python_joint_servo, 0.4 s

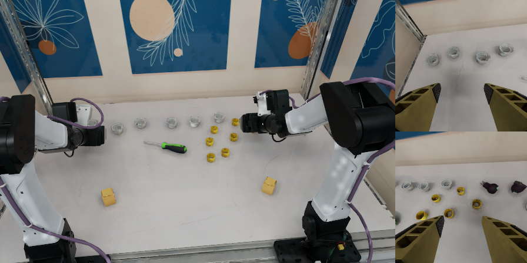R joints 7 93 42 17 -4 5, 429 -243 100, 81 16 -57, 13 -99 -10, 62. L joints 4 94 41 17 2 7, 429 329 91, 82 3 -58, -3 -100 -8, 76. Camera -297 19 676, 77 -7 -64, -9 -100 0
right.servo_j([0.119, 1.618, 0.730, 0.294, -0.067, 0.081])
right.gripper.move(0.062)
left.servo_j([0.071, 1.634, 0.718, 0.300, 0.034, 0.129])
left.gripper.move(0.076)

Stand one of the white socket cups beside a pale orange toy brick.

right.servo_j([0.227, 1.870, 1.227, -0.279, -0.066, -0.021])
right.gripper.move(0.048)
left.servo_j([0.189, 1.882, 1.224, -0.252, 0.143, 0.264])
left.gripper.move(0.068)
